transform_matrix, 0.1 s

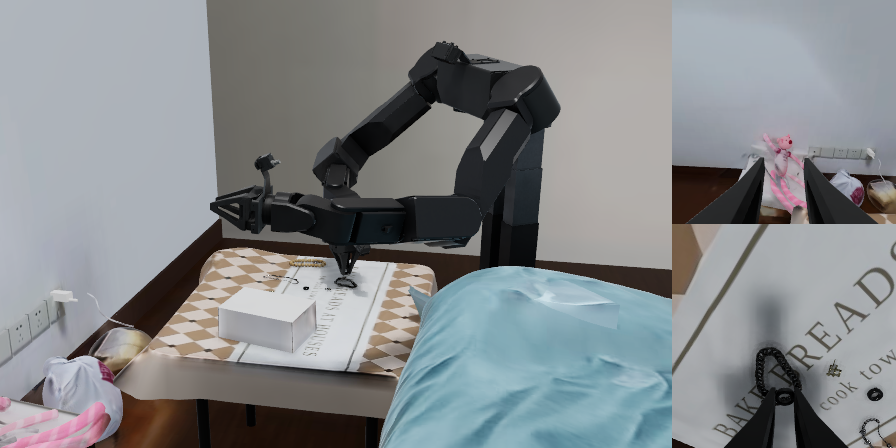R 343 -13 46, -1 1 -100, 99 13 -1, 14. L 711 299 360, 87 -50 5, -50 -87 0, 29. Camera 977 1693 832, -32 -88 -34, -94 34 0
right matrix: -0.133 0.991 -0.008 0.343 0.991 0.133 0.014 -0.013 0.015 -0.006 -1.000 0.046; gripper: 0.014
left matrix: -0.042 -0.498 0.866 0.711 0.026 -0.867 -0.497 0.299 0.999 0.002 0.050 0.360; gripper: 0.029

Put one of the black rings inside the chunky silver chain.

right matrix: -0.149 0.989 0.001 0.339 0.989 0.149 -0.010 -0.019 -0.010 -0.001 -1.000 0.040; gripper: 0.012
left matrix: -0.042 -0.498 0.866 0.711 0.027 -0.867 -0.497 0.299 0.999 0.002 0.050 0.360; gripper: 0.030
